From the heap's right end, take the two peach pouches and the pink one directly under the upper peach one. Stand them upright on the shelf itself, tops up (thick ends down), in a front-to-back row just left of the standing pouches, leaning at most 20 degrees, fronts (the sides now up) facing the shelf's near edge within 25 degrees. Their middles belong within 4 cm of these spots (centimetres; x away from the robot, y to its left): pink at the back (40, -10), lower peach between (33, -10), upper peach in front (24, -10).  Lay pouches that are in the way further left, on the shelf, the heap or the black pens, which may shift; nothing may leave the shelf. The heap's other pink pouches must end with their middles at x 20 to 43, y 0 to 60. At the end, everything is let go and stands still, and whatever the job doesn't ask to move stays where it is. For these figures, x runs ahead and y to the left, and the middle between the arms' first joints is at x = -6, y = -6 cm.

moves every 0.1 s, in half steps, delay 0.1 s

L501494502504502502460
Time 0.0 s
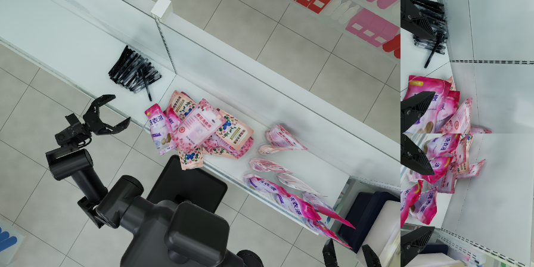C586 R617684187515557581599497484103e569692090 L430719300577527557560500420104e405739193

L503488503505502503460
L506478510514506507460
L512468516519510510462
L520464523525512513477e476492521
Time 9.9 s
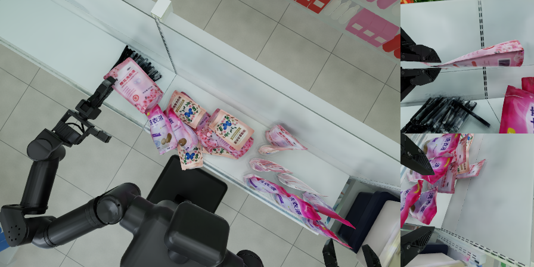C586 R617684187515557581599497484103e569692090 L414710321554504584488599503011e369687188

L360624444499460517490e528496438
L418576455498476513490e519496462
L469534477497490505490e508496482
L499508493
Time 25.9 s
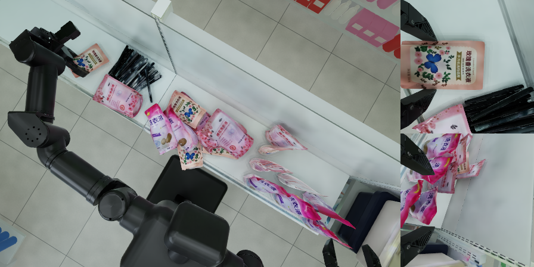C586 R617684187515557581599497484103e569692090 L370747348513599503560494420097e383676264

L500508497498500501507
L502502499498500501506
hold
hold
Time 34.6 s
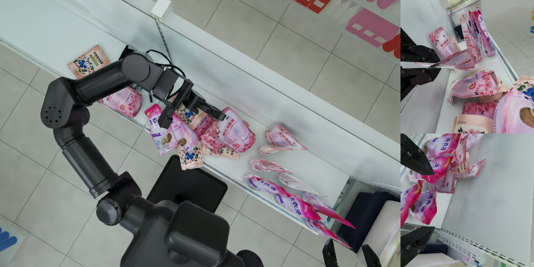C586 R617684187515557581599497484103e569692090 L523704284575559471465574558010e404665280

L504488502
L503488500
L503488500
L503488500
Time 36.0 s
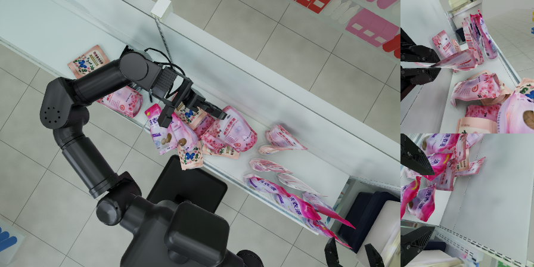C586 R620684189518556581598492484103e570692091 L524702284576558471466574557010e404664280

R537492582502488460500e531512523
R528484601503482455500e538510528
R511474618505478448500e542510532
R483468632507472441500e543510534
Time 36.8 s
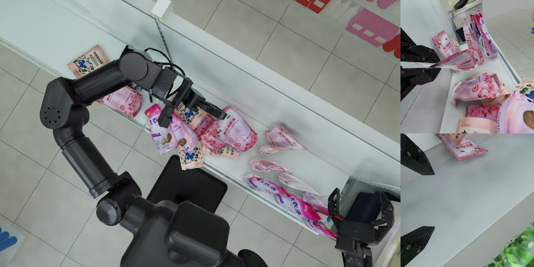C586 R618670233524526593564424505103e584696102 L524702284576558471466574557010e404664280

R320482598515446444500e533500535
R307496571514446450500e529498533
R313506545514450456500e525498529
R326514523511454464500e521496524
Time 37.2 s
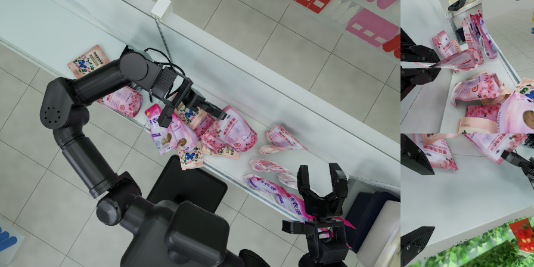C586 R583666250496510599525404511103e591696108 L524702284576558471466574557010e404664280

R354518506509460471500e519496521
R388516497506470479500e513498515
R435514496504482489500e508498509
R472506498502492496500e504498505
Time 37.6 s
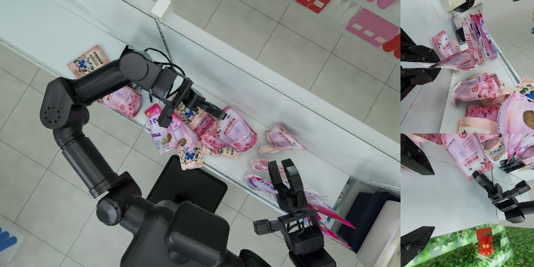C586 R557668252474507596503400509103e594695112 L524702284576558471466574557010e404664280

R493504501
hold
hold
hold
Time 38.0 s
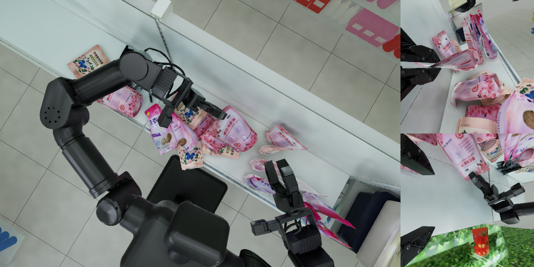C586 R555669252472507596502400508103e594695112 L524702284576558471466574557010e404664280

hold
R500498503500500497500e501496502
R504488507505500490500e508486506
R509474516513500481500e518472511
R511460525519498473500e524458519
R507448532525496465500e531442526
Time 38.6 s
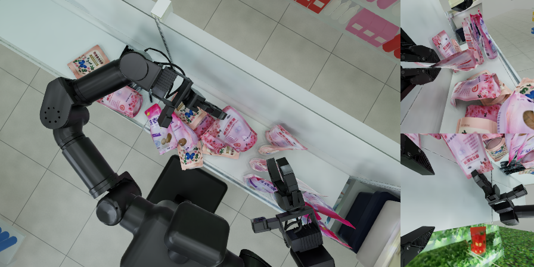C586 R555666254472504596493400503103e597691114 L524702284576558471466574557010e404664280

R496440535530492455500e535428533
R481436536532488448500e534416542
R465436536533482441500e531404550
R444446533534474436500e525394558
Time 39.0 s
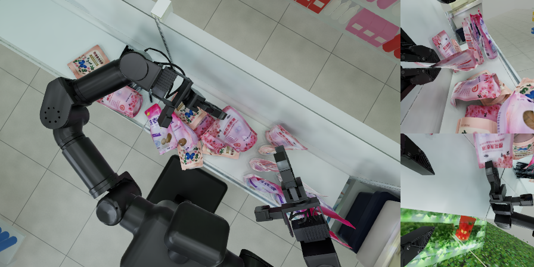C586 R553653261465494593462410479103e603676122 L524702284576558471466574557010e404664280

R426466531530468431500e516388566
R413486526527462428500e504382571
R408510520523458424500e490378576
R413536516516454422500e477380579
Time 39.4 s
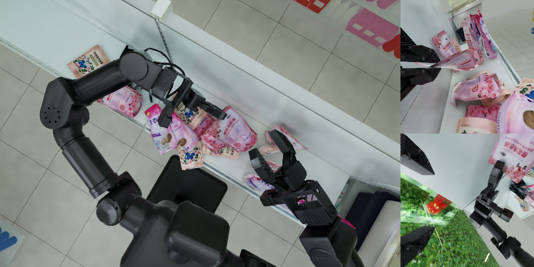C586 R536648266439498579434446448103e605653135 L524702284576558471466574557010e404664280

R423558509508452418500e461382583
R440572505502452418500e448386583
R460578500498452419500e434394582
R486580502491458420500e424406580
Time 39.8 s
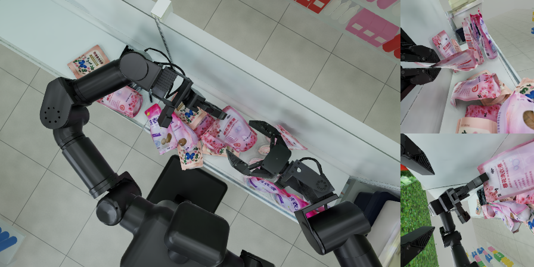C586 R522662267424536554439488422103e597631151 L524702284576558471466574557010e404664280

R508574503487464421500e417416578
R521560503485468425500e410428574
R532544506483474430500e408440568
R538528509483480435500e410452561
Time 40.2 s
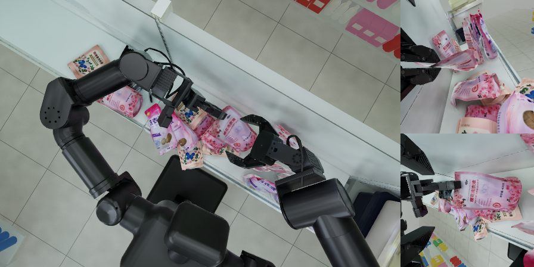C586 R526678266445578530460507409103e581614166 L524702284576558471466574557010e404664280

R535512512485486444500e414464554
R529502512488490450500e422474545
R525494510489492457500e431480537
R516490510492496467500e443488529
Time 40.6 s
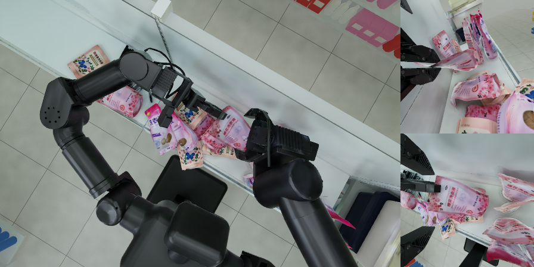C586 R534681268478596515472509404103e565607177 L524702284576558471466574557010e404664280

R511488509496498477500e458492519
R502490506498498486500e475496511
R500494503500498494500e490498504
R496496501
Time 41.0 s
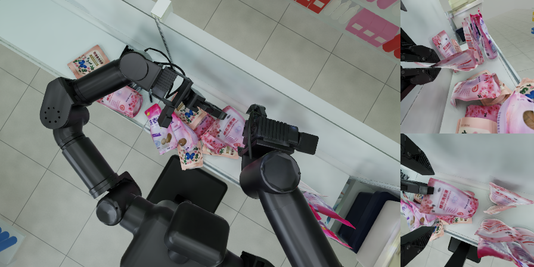C586 R537680269493599512475510404103e557606181 L524702284576558471466574557010e404664280

R496498501
hold
hold
L499496498
L500492497
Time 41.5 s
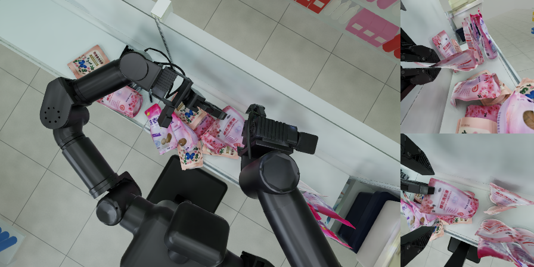C586 R536680269493599512476510404103e557606181 L524702284576558471466574557010e404664280

L499484496
L499478493
L498472489511508501491
L498470489523518501491
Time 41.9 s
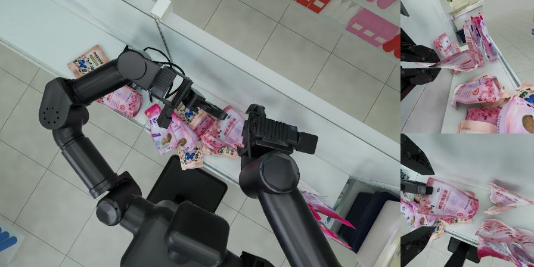C586 R536680269493599512476510404103e557606181 L523699283576558471466574558010e405663280

L501466489530522503491
L504462489531522502491
L502462487532524503491
L504462489531524502491
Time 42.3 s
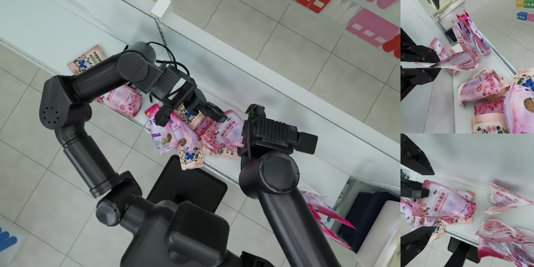C586 R536680269493599512476510403103e557606181 L523693280570565471475560576010e409658281

L506462489533522501491
L505464488533522501491
L505464485531524502491
L505464485531524502491
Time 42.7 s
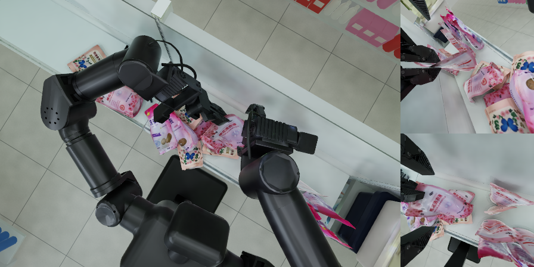C586 R536680269493599512476510403103e557606181 L523687278564572475488542590010e415651281

L508466485532522503491
L508466485532522503491e523452487
L510466484531524502491e521452484
L505466485534522502491
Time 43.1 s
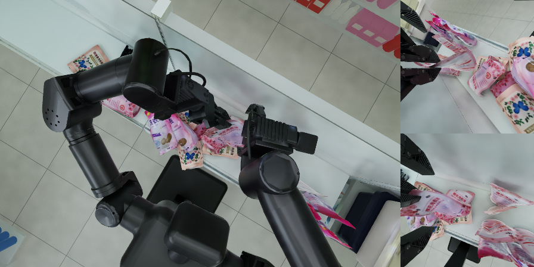C586 R536680269493599512476510403103e557606181 L524681274559578480503522597010e422644280

L507470483534522502491
L508470482534524502491
L510476484528520502491e513464481
L509482486523516501491e501462477
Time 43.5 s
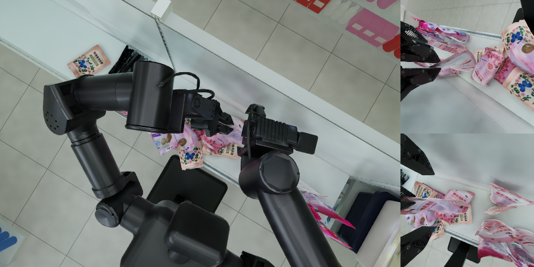C586 R536680269493599512476510403103e557606181 L526675271555583488519501598010e427638278

L501490502514506501491
L501494507507500499491
L501500507
L499500508
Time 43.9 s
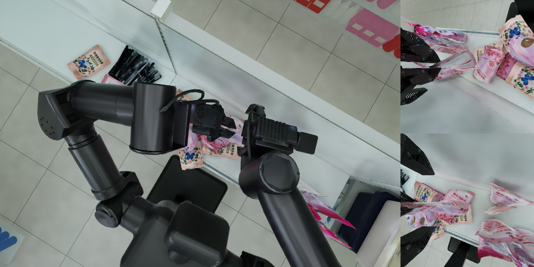C586 R536680269493599512476510403103e557606181 L526673269554584491525495597010e427634276

L501500510
L501500510
L501500507
L501500504
hold
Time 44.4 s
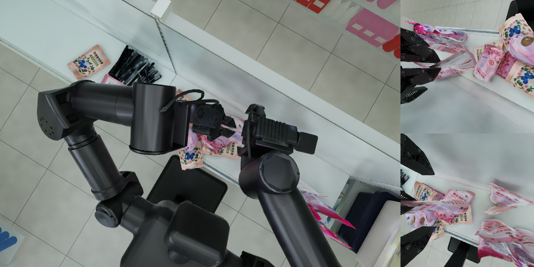C586 R536680269493599512476510403103e557606181 L526673269554584492524494597010e427634276

hold
hold
R500500500500500500460
R500500500500500500460
R500500500500500500460
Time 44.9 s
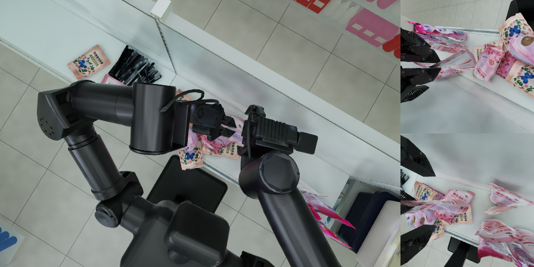C586 R536680269493599512476510403090e557606181 L526673270554584492524494597010e427634276

R500500500500500500460
R500500500500500500460
R500500500500500500460
R500500500500500500460
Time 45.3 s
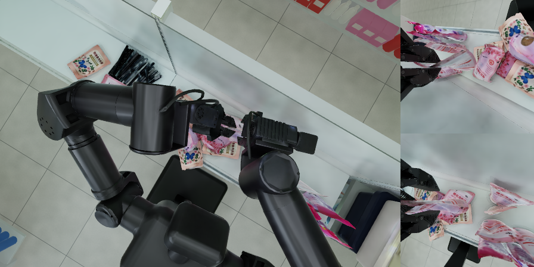C586 R536680269493599512476510403037e557606181 L526673270554584492524494597010e427634276

R500500500500500500470
R500498500500500500484
R502498499500500500490 L499500496
R501500502500500500491 L499500496
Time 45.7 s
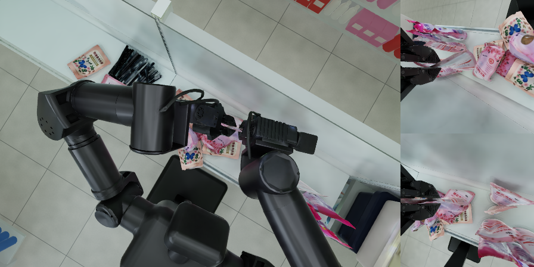C586 R536680269493599512476510403011e557606181 L526673270554584493524493597010e427634276

R501500502502500499491
hold
hold
hold
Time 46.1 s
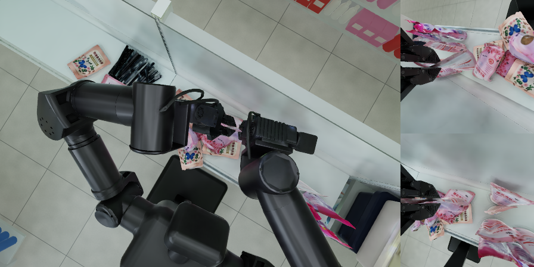C586 R536680269493599512476510403010e557606181 L526673270554584493524493597010e426634276

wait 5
L500498497500500500529
L500498497500500500529
L500500500500500500525
L498504507501498502510
L500504506
